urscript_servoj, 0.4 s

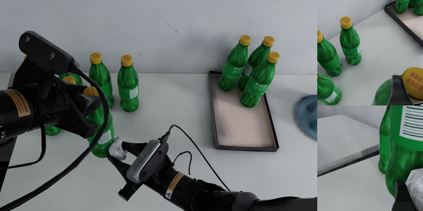R joints 56 93 -29 1 -49 -1, 243 44 184, 58 80 -19, 81 -59 1, 32. L joints -39 67 -75 2 51 -2, 265 81 357, 61 -48 -63, -63 -78 -1, 27. Camera 2 -8 721, 56 -6 -83, -4 -100 5
servoj([0.9687, 1.6198, -0.4979, 0.0175, -0.8592, -0.0195]) # right
rq_move(177) # right
servoj([-0.6835, 1.1726, -1.3049, 0.0371, 0.8877, -0.0291]) # left
rq_move(188) # left

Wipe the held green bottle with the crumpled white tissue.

servoj([0.9651, 1.6845, -0.4665, 0.0087, -0.9414, -0.0095]) # right
rq_move(190) # right
servoj([-0.6892, 1.1714, -1.3037, 0.0323, 0.8882, -0.0303]) # left
rq_move(255) # left
